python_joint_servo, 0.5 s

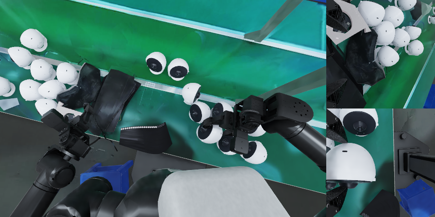R joints -59 -54 73 -117 7 -27 87, 268 -118 183, -26 18 -95, 8 98 16, 84. L joints 75 33 39 -148 81 6 55, 222 516 196, 53 55 -65, 74 -67 3, 92. Camera 192 87 932, 16 5 -99, 23 -97 -1
right.servo_j([-1.029, -0.947, 1.276, -2.050, 0.127, -0.477, 1.517])
right.gripper.move(0.084)
left.servo_j([1.316, 0.571, 0.686, -2.578, 1.420, 0.100, 0.964])
left.gripper.move(0.092)

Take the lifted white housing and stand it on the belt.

right.servo_j([-1.163, -0.885, 1.279, -2.087, -0.031, -0.161, 1.547])
right.gripper.move(0.065)
left.servo_j([1.478, 0.660, 0.977, -2.693, 1.475, 0.268, 0.742])
